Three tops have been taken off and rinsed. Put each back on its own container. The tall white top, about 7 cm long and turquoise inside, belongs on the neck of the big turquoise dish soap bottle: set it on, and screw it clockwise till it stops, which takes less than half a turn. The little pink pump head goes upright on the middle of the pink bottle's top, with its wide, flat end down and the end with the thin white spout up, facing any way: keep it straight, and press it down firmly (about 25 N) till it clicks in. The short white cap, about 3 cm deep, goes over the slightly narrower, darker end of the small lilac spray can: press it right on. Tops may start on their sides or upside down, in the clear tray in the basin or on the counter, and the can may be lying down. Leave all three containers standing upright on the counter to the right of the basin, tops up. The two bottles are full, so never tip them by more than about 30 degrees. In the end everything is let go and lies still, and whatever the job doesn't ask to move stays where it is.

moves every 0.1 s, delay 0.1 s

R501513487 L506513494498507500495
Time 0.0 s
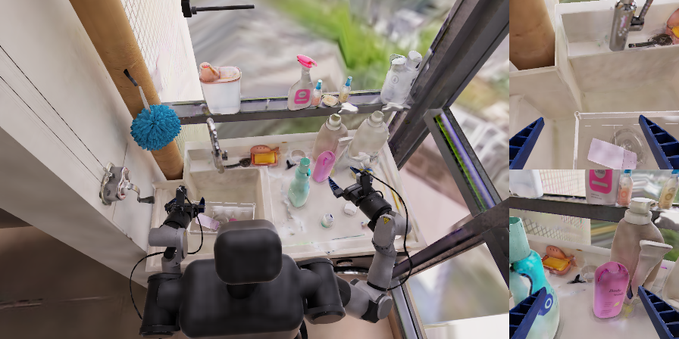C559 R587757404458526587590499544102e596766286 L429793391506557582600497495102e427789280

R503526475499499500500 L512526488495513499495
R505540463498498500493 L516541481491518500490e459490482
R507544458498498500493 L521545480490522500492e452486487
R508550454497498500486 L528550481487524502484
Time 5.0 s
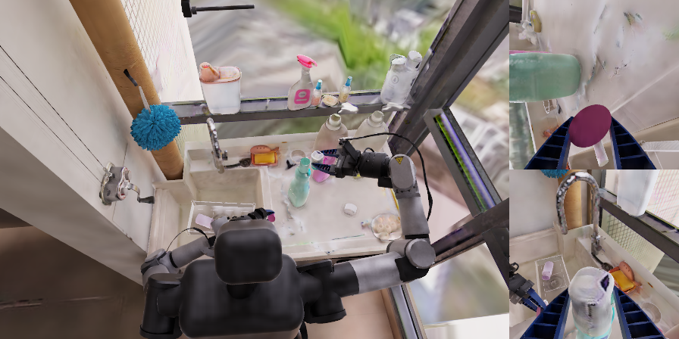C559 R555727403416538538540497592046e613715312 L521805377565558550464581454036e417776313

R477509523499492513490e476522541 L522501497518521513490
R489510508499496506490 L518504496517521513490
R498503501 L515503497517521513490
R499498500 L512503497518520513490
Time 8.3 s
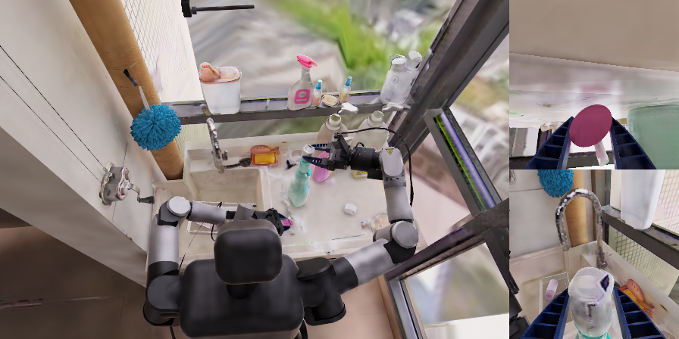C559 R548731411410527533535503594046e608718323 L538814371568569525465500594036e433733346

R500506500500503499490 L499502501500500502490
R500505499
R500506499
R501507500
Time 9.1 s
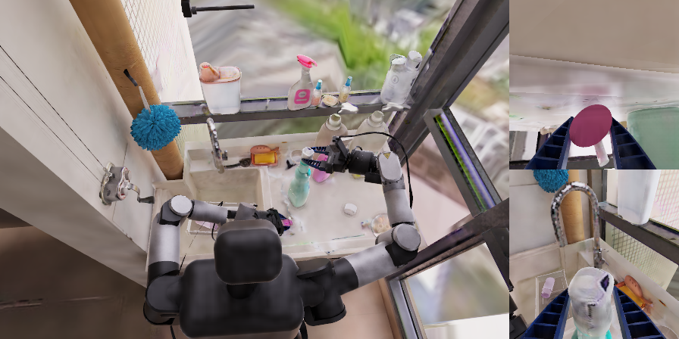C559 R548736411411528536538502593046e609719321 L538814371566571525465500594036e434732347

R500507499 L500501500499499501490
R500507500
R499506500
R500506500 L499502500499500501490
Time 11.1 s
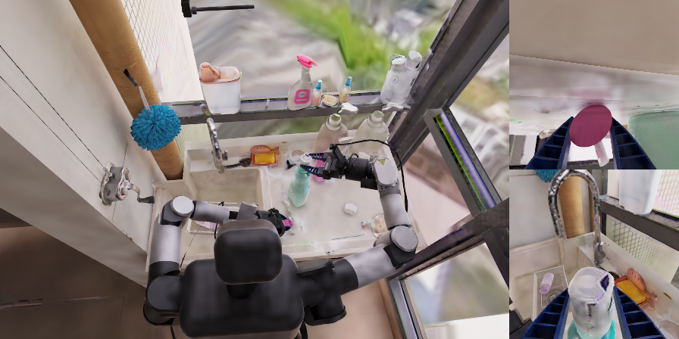C559 R548746411411528536538503593046e609724320 L538815371564572524464500593036e435733347

hold
L499501500500500500522
L499501500500500500522
L499501500500500500516
hold
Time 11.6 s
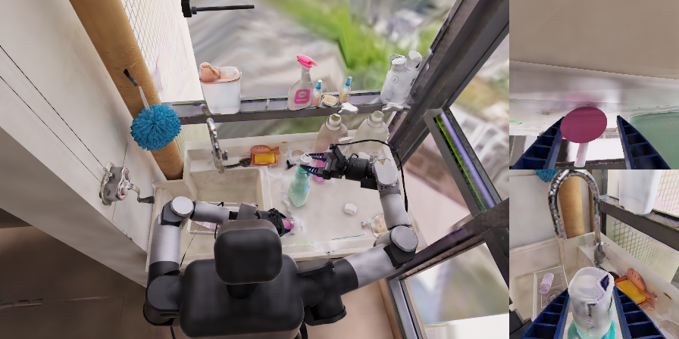C559 R548746411411528536538503593046e609724320 L538816371564573524464500593055e435733347

hold
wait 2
L491489497
L481478493
L484469502501499499510
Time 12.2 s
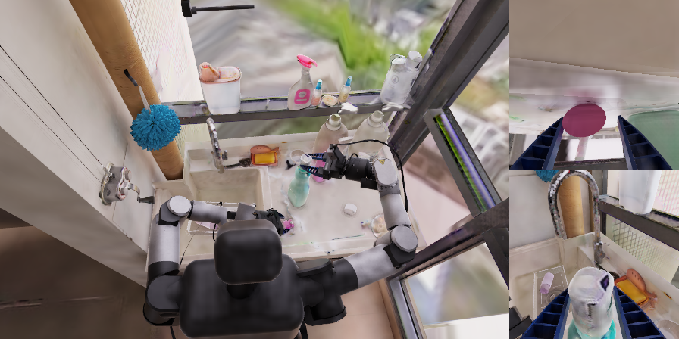C559 R548746411411528536538503593046e609724320 L536813370564573524464501593056e432732347

L492466511502499498510
L506461531506498491519
L517458545508497484514
L514455551509495477521
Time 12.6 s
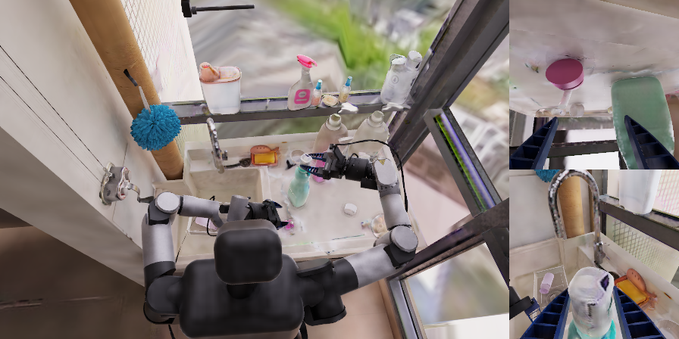C559 R548746411411528536538503593046e609724320 L535799378570565529462499593075e426727346

L509451551510495473514
L504456547507496476513
L505460543505497480507
L518480530503499489500
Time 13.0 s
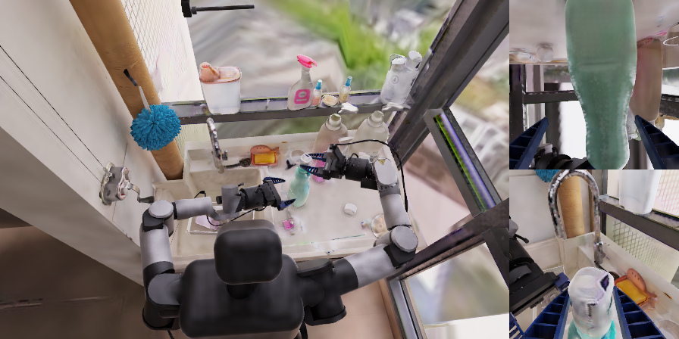C559 R548746411411528536538503593046e609724320 L539782396584537539457502590094e421737344

L529501520501500496500
L534508513
L531509512
L517505507501500500460
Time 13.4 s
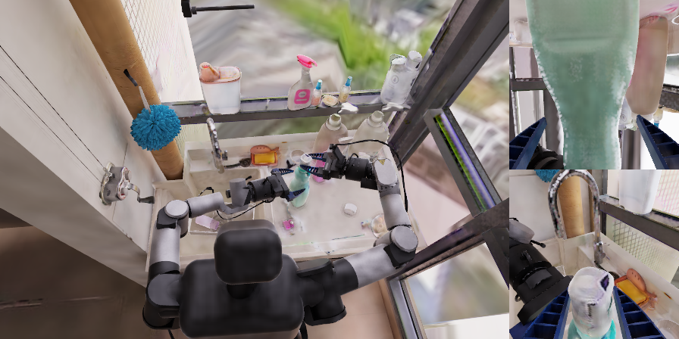C559 R548746411411528536538503593046e609724320 L550778407587527541457504590097e434740345

L506501501501500500460
L501500500500500500460
L501500500500500500460
L500500500500500500460
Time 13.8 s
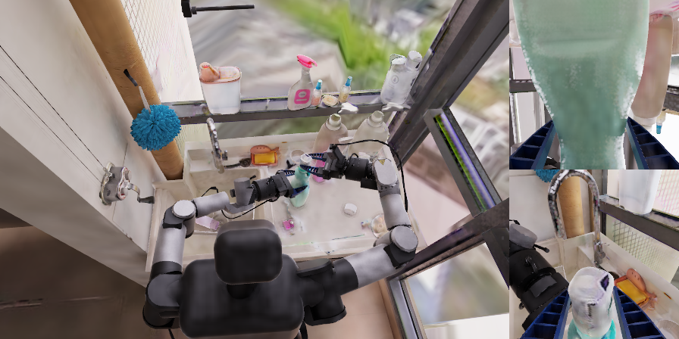C559 R548746411411528536538503592046e609724320 L553779408587527541457503590071e439740345

L500500499500500500460
hold
hold
hold
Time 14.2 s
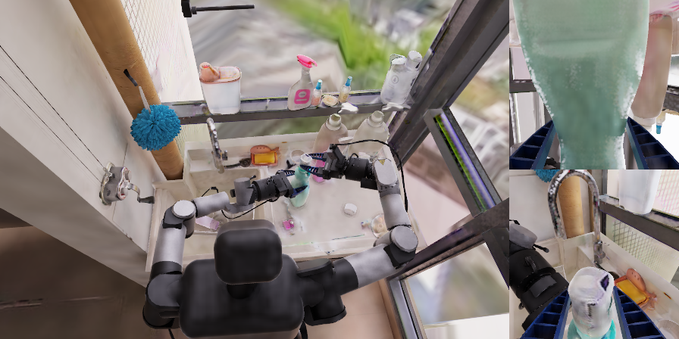C559 R548746411411528536538503593046e609724320 L553779408587527541457503590071e439740345

hold
R500505500
R500510500
R500512499
R500513499
R500508501500508500490
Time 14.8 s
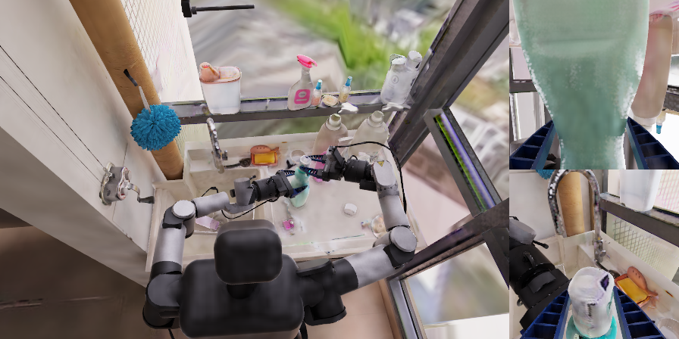C559 R548749410411527536538503593046e610725319 L553779408587527541457503590071e439740345

R501503502500516499490
R502504499499519498490 L502500499
R502504499499519498490 L502500498
R502504498499519498490 L502500498
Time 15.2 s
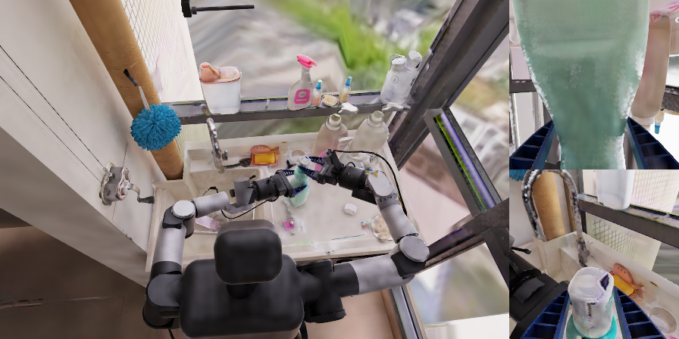C559 R548750412421527554557503582046e614719309 L552779409587527542456503590071e439740345

R503504498499519498490 L502500499
R502504499499518498490
R502503499499518498490
R502503499499519498490
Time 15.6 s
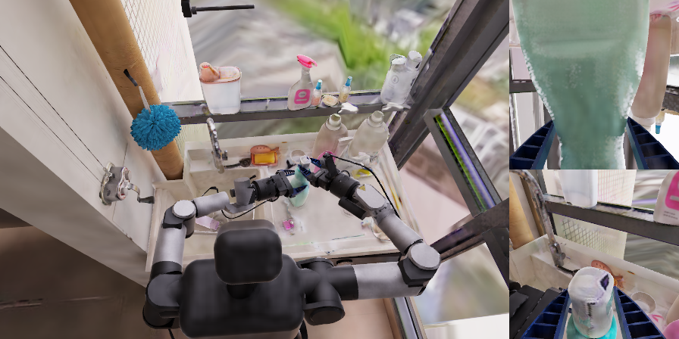C559 R549750412439529574578502563046e616709300 L553779409587527541456503590071e439740345

R501503499499519498490
R501503499499518498490
R501503499499518498490
R501503499499519498490
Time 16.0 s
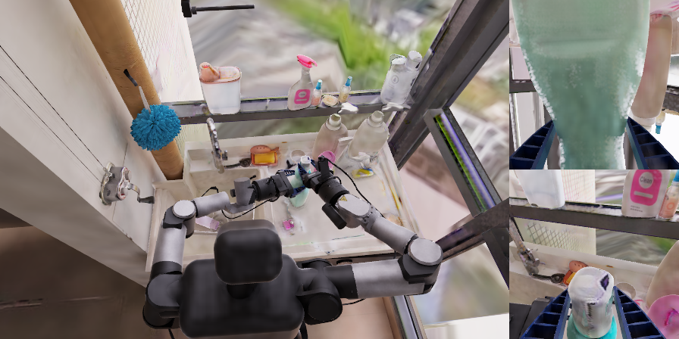C559 R550750412463530588592501539046e613700302 L553779409587527541456503590071e439740345

R501503499500518498490
R501503498500518498490
R500503498499518497490e461469546
R499503499499518497490e456477545
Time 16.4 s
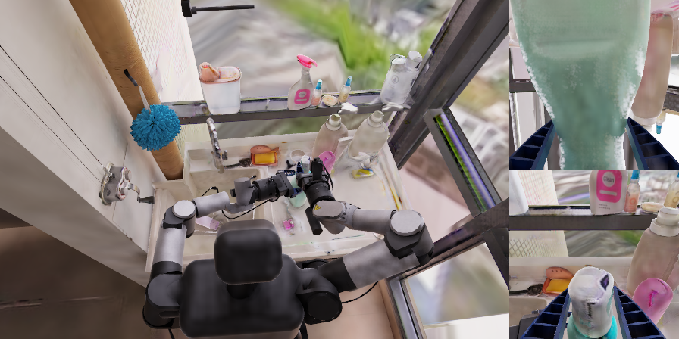C559 R551750412489531595599501511046e602686317 L553779408587527541457503590071e439740345

R499503499499517498490
R499503499499517498490
R499502500499518498490
R499502500499518498490
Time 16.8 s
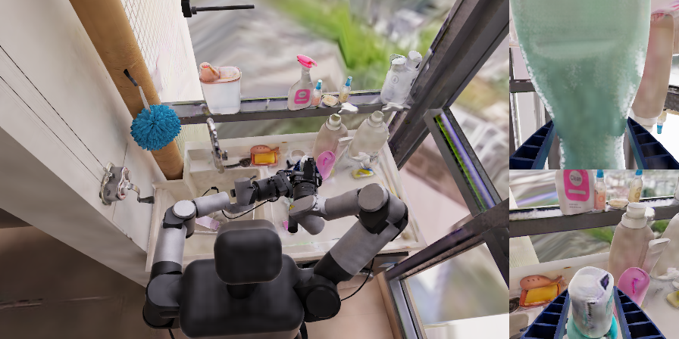C559 R552750412516531594599500483046e584679333 L553779408587527541457503590071e439740345

R499502500499518498490
R499502500499518498490
R500500500500500500490
R500500500500500500490
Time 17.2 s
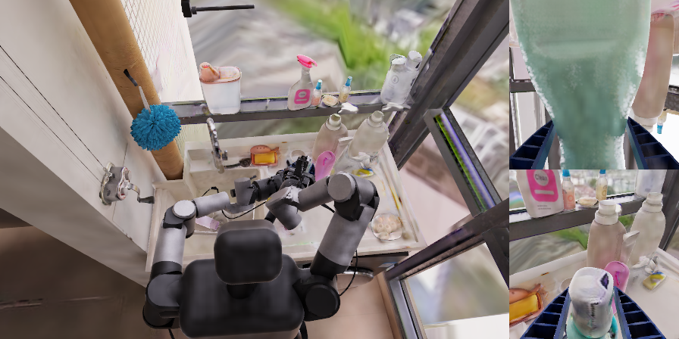C559 R552750412537532587592497462045e568678342 L553779408587527541457504590071e439740345

R504501497499505500490
hold
hold
hold
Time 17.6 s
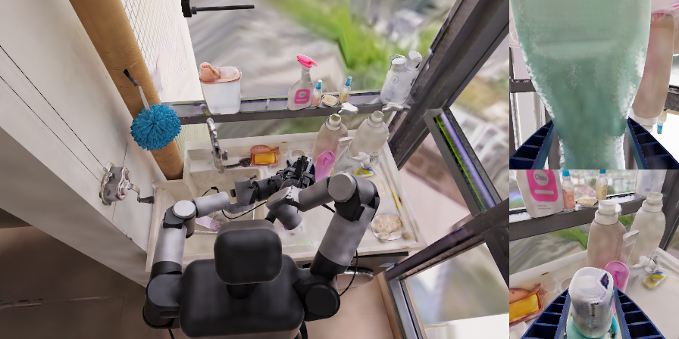C559 R553750411539532587592498460045e568677342 L553779408587527541457503590071e439740345

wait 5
L499500500500500500532
L499500500500500500532
L500500500500500500526
L501499498500501500507
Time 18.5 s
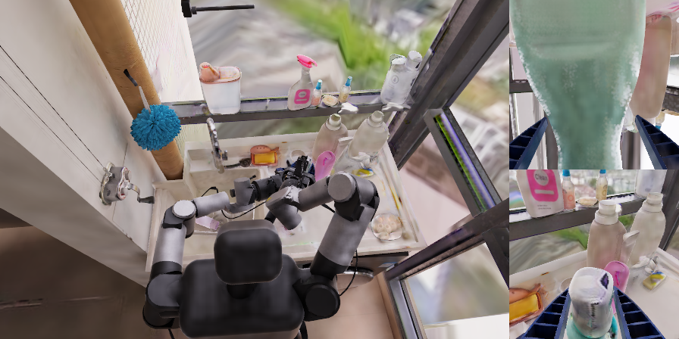C559 R553750411539532587592497460045e568677342 L553779409587527541456503590098e439740345

L501499498
L501498499
hold
L488495494
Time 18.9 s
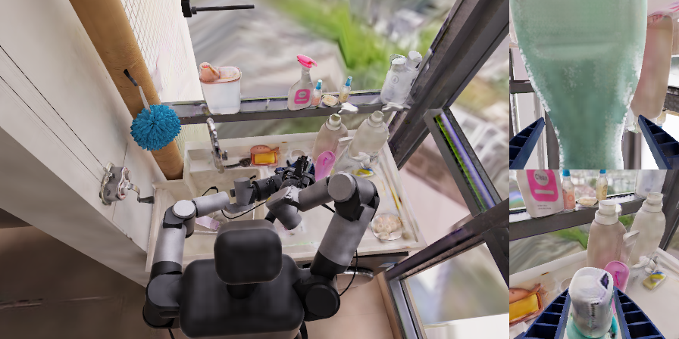C559 R553750411539532587592497460045e568677342 L553779408587527541457503590101e438740345

L475492488
R500500500500503500490 L468492487
R501500500500505500490 L469491485
R500500500500503500522 L474497487503497508500
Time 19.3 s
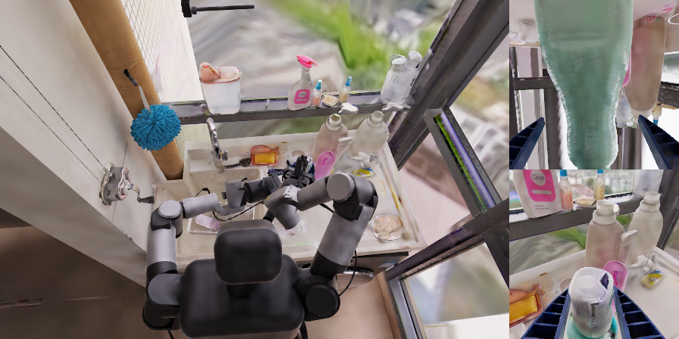C559 R553750411541532585590497458045e567678343 L543776404587527540457503590101e427739344

R499500500500501500522 L478503489506495516500
R494495488501500500517 L482513486509495522493
R487488476 L481522487510494526493
R480489476495497501500 L481531485509494527491
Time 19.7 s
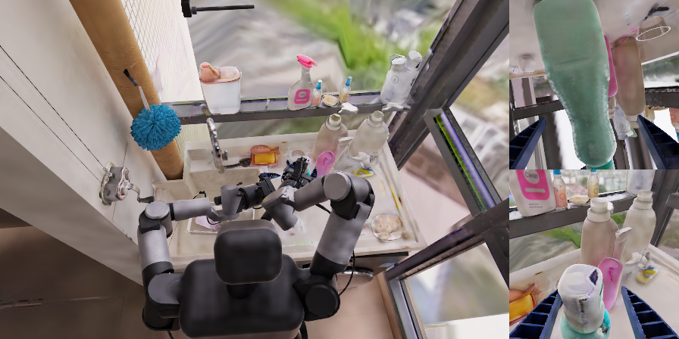C559 R553750407544532584589497455065e565677343 L533781400574544551452483586097e420737343

R478492481490495502500 L480536483508496528494
R468505495484491504500e508485485 L473539480504499530492e518479509
R458520506478487505500e507492491 L467538480501500530494e518475509
R456530512480482504496 L457534482497503530491
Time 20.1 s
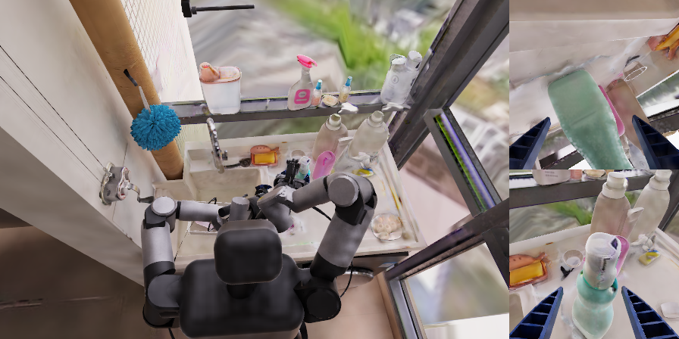C559 R542754401535552578593489466065e565673339 L522796393548565559460456581087e424731345

R458539512482478504500 L451533480493505530494
R469547503485475501500 L443525485491506528492
R477545499489474501500 L440522485488507526494
R488545490491472500500 L436518489487507525492
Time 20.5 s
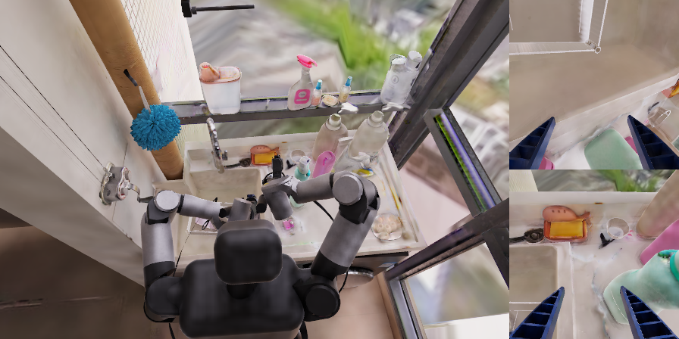C559 R526768405510570571599488498062e569676341 L504808386524584549484453587078e427722347

R494541487494471500500 L436517492486508525495
R501538481495471499500 L438517495486508525493
R505535479496471499500 L439518496487507525494e503510501
R509531478498471499495 L442521497487508526494e508520502
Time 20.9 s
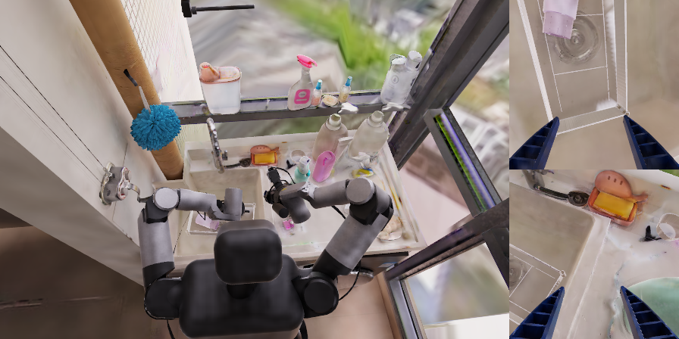C559 R521785399480576561590489543062e581684340 L477816381495595530511471595069e426715347

R513527478498471499495 L446526496487508525500
R517523478498471498500 L454529499489508524500
R519519479500471498500 L458530501490508523500
R521514480500471497500 L471528501494506516500
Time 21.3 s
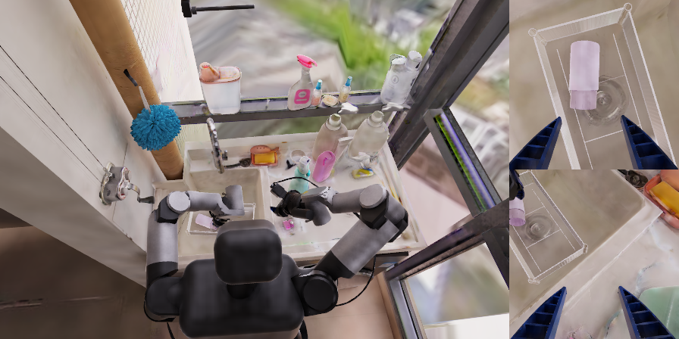C559 R524797387454579541556490582058e591688335 L452827382459590516532498595064e434725348

R523512480500471496500 L479526502497503510500
R525507483500471495500 L489515502499501505500e502522496
R526505483500471495500 L496505500e496513497
R527500487500470493495e493495503
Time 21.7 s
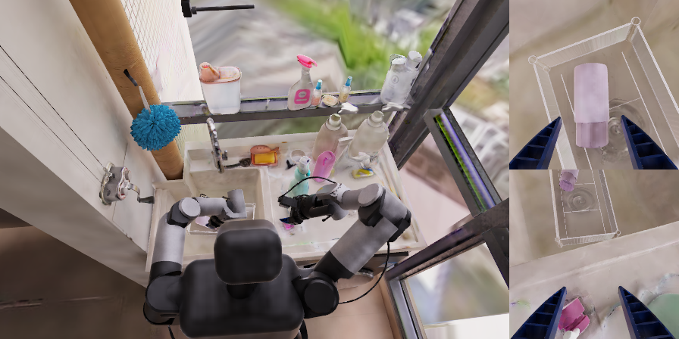C559 R531802377445582517515490598058e590686335 L445834382448584514536506593064e439734346

R528497489499470491495
R523495496500473490500
R518495500500476488500
R507505502500484491500
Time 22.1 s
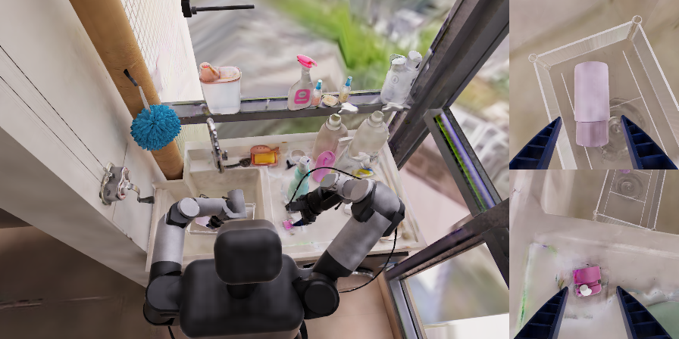C559 R541801371453588493473493596054e585685338 L445835382448585514535506593064e438735346

R498514503500490494500
R497511500500496497500
R498503501
hold
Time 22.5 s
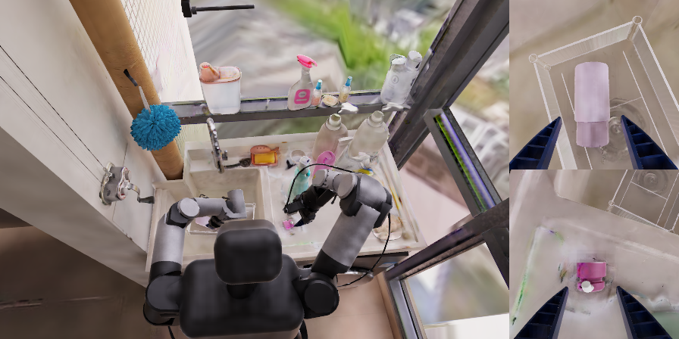C559 R541805371461591487461496592054e578685343 L445835382448584514535506593064e438735346

hold
R501499502
R501499502
hold
hold
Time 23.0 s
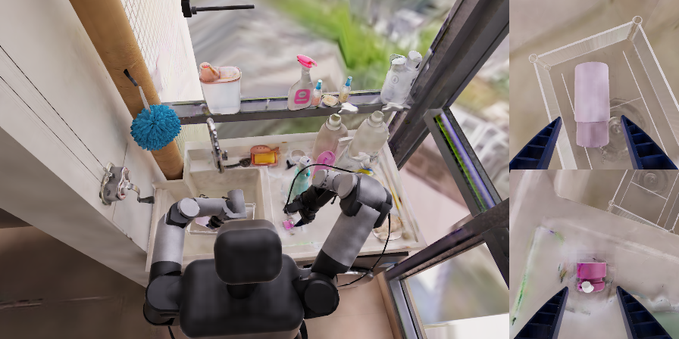C559 R541805371461591487461496592054e577685343 L445835382448584514535506593064e438736346

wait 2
R494513497500500499500 L492515502499500499500
R488527494501501497500 L484530504
R486531490 L480534503
R487529491 L483531502
R492517495499499501464 L491517502499500500465e496518493
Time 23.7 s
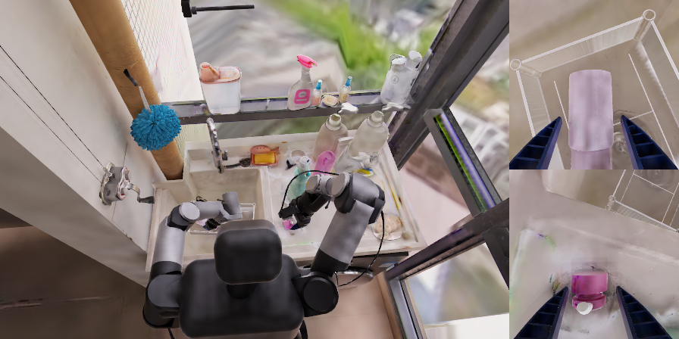C559 R538812371463592490462495592054e575688346 L440844384449585513535506593064e438741345

R497506497499499501464 L497506500499500500465e495510496
R499501500499500500477 L502501499500500499478
R500501500500500500477 L501501499500500499479
R500501499500500500478 L501501500500500499479
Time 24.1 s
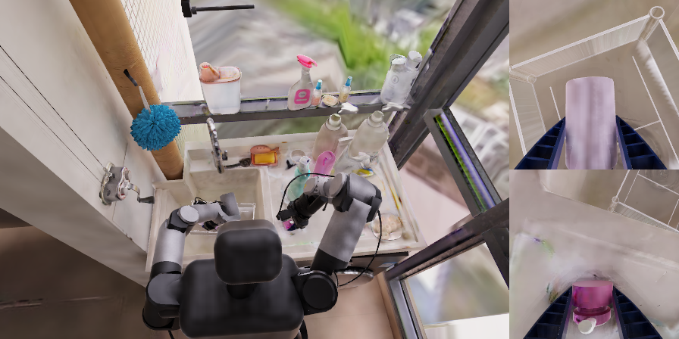C559 R536817370463592488462496592041e574692348 L438848384449585513536507593050e437746343

L501501500500500499479
hold
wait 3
R502486500 L504487499
R505473501 L508474498
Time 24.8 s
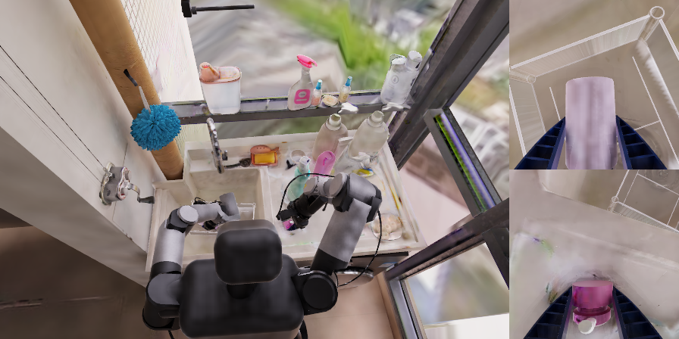C559 R536816369463592488462496592041e574690347 L438847384450585513536507593050e436745343

R509466508505497498490 L513467501501500496490
R513467511509494497490 L518468501501499491490
R526472523516490495490 L534471501501498484490
R539477534522486494490 L551474501501498478490
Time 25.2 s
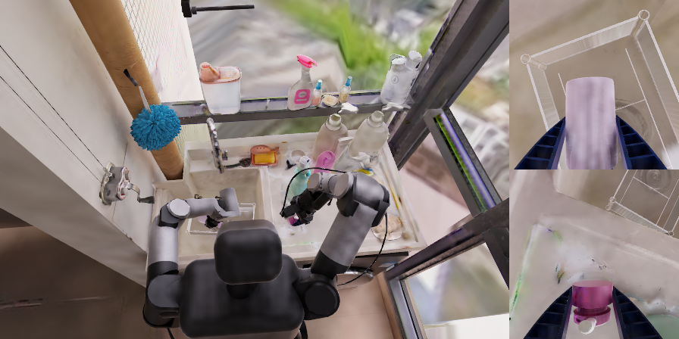C559 R540806371466594491457493590041e575682342 L443838383455589512535505593050e431737345

R546481537525486493490 L561475501501497477490
R548483536526487494490 L562475502500496479490
R547483533525487494490e538501468 L563474502498495479490
R546482533526487494490e539506467 L562472501497494479490
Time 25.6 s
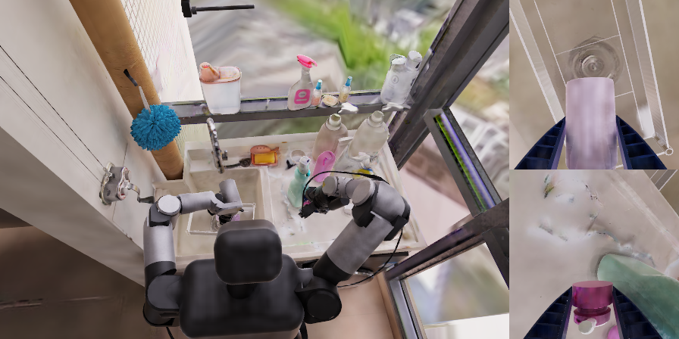C559 R558798386475595519437469571041e584676332 L466828382484598510530495595050e426731346

R539479534526488493490 L560469501496493479490
R538478534525489492490 L559466500494492478490
R531474537525488490490 L557462498493490476490
R528472540526490488490 L555460496492489475490
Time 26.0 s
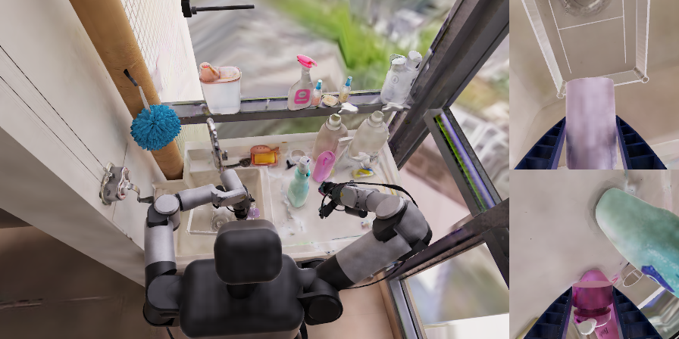C559 R577789401480583551419457538041e597679320 L494814381519598502516495599050e427731346

R519468546525490486490 L554462491493490474490
R515467548523491484490 L555465488494490473490
R505466555522493481490e456486541 L558474482495491472490
R498469557520495478490e440487553 L560482481498492471490
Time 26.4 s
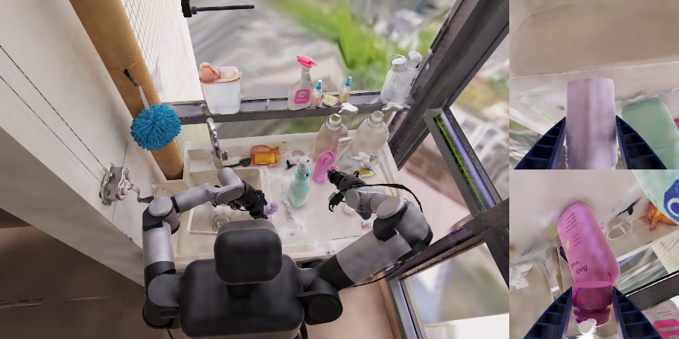C559 R585775421487563576407467512041e595680323 L518799377555584498500502600050e424735345

R492479550516496476490 L552498481500494473490
R490487543514498478490 L545510482502494475490e501554478
R490502525509499485490 L526521488501496484490e503547478
R494515509505499491490 L511525492500498491490
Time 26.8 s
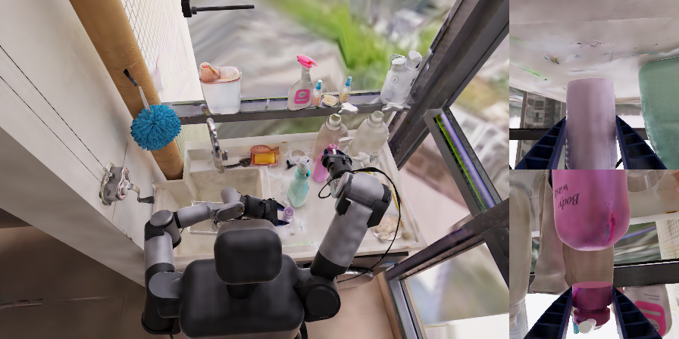C559 R584766440501547588400493505041e574678340 L537798372580560505492502600050e422750339

R499514501501500495490 L502514500500498496490
R499505500e503503501 L501504499
R498499501e507500497 L502498500
R499498501 L501498500
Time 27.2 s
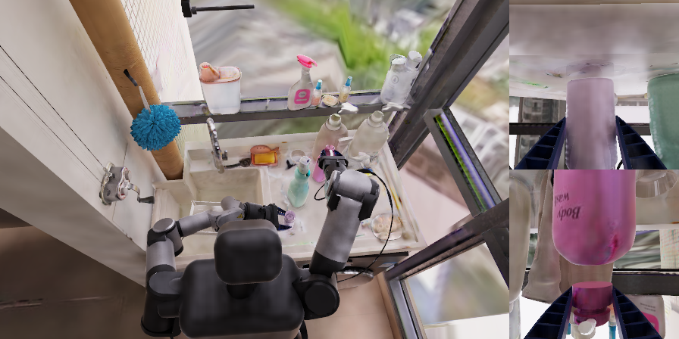C559 R583770442504543590400502504041e569683345 L540805369584554506490503599050e423758335

R499498501 L501498500
L501498500
hold
hold
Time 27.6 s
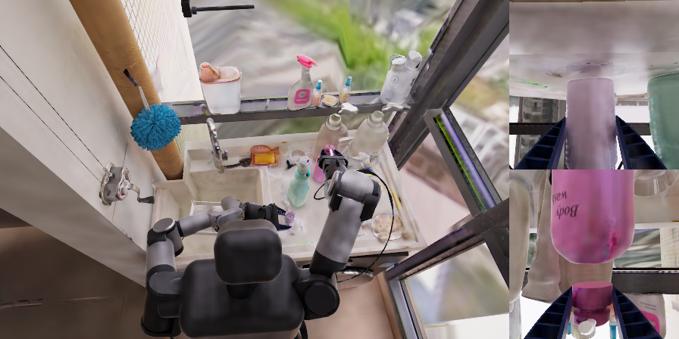C559 R583770442504543590400501504041e570683345 L540805369584554507490503599050e423758335

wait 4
R500502500502500500490 L500503500
R500504499504500500490 L500507500
R500508497504500500490 L499510500
R499509497504500500490e513513501 L499510499499500501490
R499509498e514510499 L499508499
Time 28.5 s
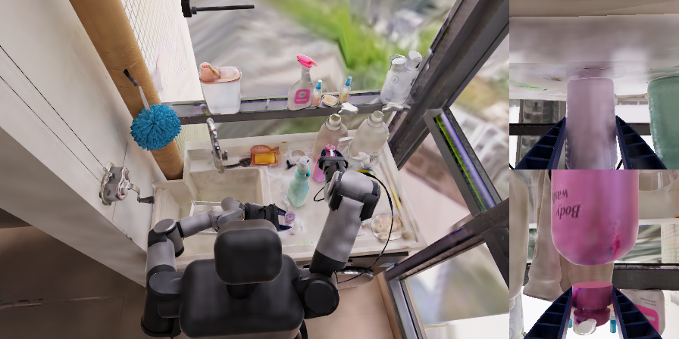C559 R583771442504538593400502504041e571686346 L540807370584553507491502600050e424759334

R500508498 L500507499
R500506499 L499507499
R500506500 L499507498
R500507500 L499505498
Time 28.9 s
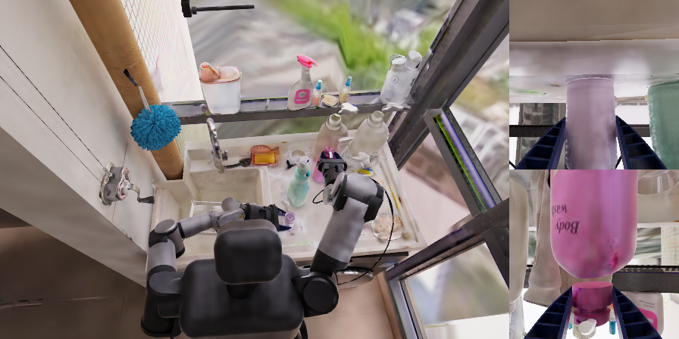C559 R583773441504537593400501504041e574689346 L540808370584554507491502600050e424760334

R499507500e508506499 L499505498
R499508500e509507499 L498505498
R500510498 L498505498
R501512497 L498505498
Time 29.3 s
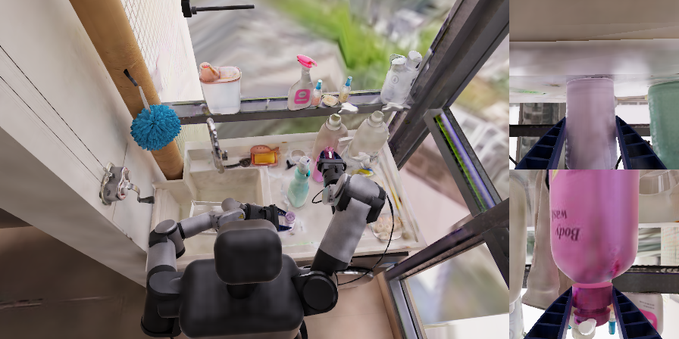C559 R582774442504535594400501504041e576691346 L540808370584553507491502600050e424760334

R501514496 L498505498
R501516495 L498505499
R501518494497500500490 L498505499
R501520493496500500490e506508500 L498505498
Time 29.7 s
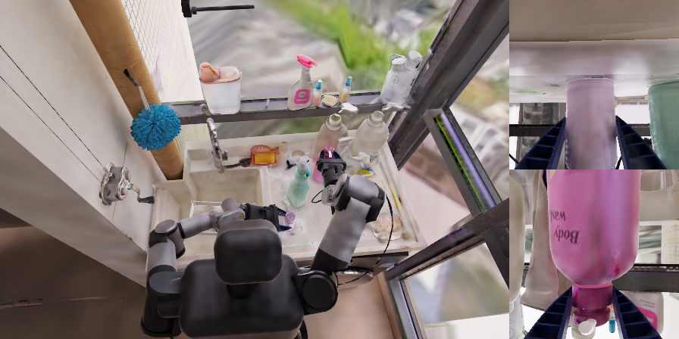C559 R582774443504533594400501504041e576692347 L540808370584553507491502600050e424760334

R501522492495500500490e507508500 L498505498
R502524491495501501490 L498505498
R503526490494501500490 L498504498
R503528489494500500490 L498504498
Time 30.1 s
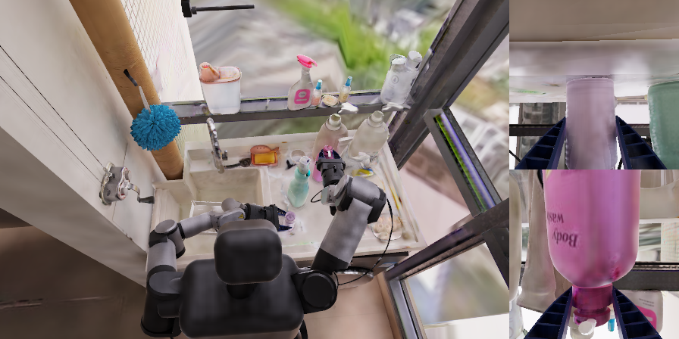C559 R582774444504531595400501504041e578694347 L540808370584553507491502600050e424760334

R500500500500500500490 L500500500500500500490
R500500500
R500504498
R500504498
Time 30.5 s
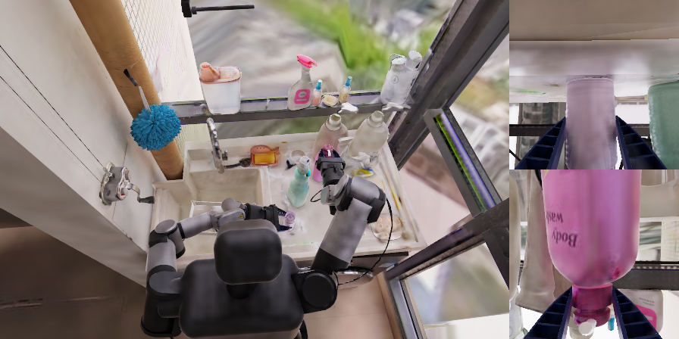C559 R582774445504530595400501504041e578694347 L540808370584553507490502600050e424760334

R500501498
R500499498
R501499498
hold
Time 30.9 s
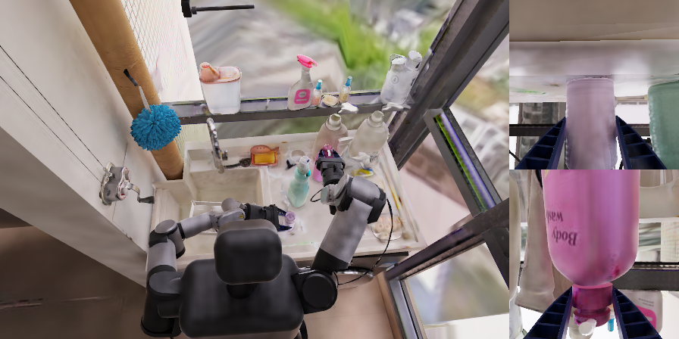C559 R581774445504531595400501504041e578694347 L540808370584553507490503600050e424760334

hold
R501502499
R501502499
hold
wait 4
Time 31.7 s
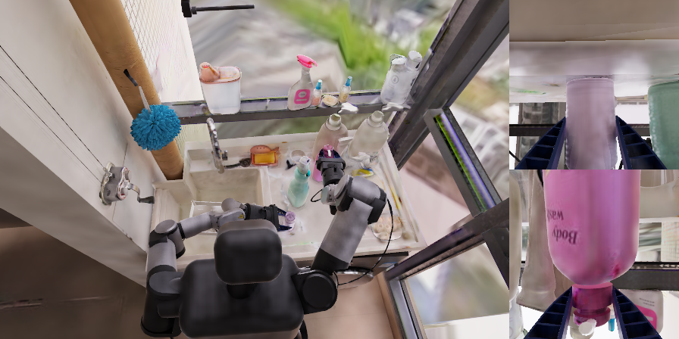C559 R582774445504532595400501504041e578693347 L540808370584553507490503600050e424760334

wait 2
R500500498
R501500496498499500490
R501501494497499500490
R502500494497500500490
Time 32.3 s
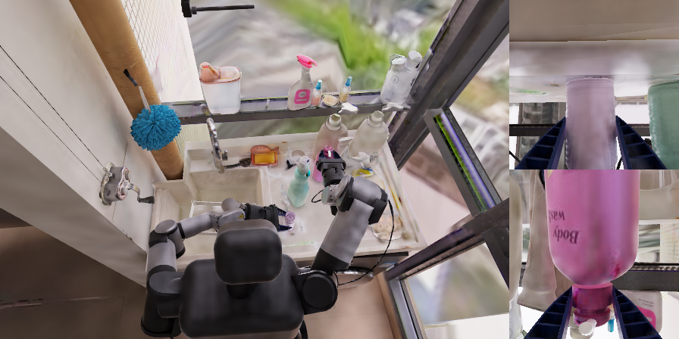C559 R582774443503533594400501503041e578692346 L540808370584553507490503600050e424760334

R501501494497500500490
R501501494497500500490
R500500497
hold
